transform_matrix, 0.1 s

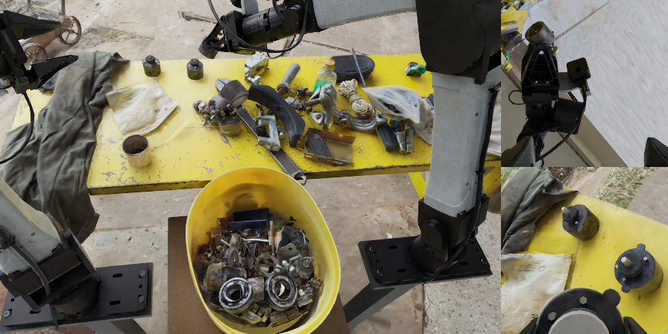R 445 44 117, 35 76 -54, 55 -64 -54, 38. L 349 299 194, 57 -80 -18, 70 36 62, 54. Camera -174 80 567, 56 -13 -82, -13 -99 6
right matrix: 0.755 0.553 0.352 0.445 0.109 -0.635 0.765 0.044 0.647 -0.539 -0.540 0.117; gripper: 0.038
left matrix: 0.435 0.696 0.572 0.349 0.479 0.359 -0.801 0.299 -0.763 0.622 -0.177 0.194; gripper: 0.054

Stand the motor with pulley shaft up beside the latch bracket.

right matrix: 0.706 0.587 0.397 0.454 0.202 -0.704 0.681 0.013 0.679 -0.400 -0.615 0.126; gripper: 0.000
left matrix: 0.434 0.697 0.572 0.349 0.479 0.359 -0.801 0.299 -0.763 0.621 -0.178 0.195
